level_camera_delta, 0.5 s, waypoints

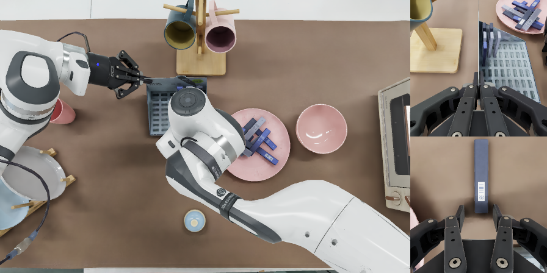R -37 840 45, 0 97 -26, -100 2 7, 45. L -160 723 243, 77 63 2, 2 0 -100, 3. Camera 854, 0 99 12, 100 0 0

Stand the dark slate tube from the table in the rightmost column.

R496503500499499502499 L498504500499501502497
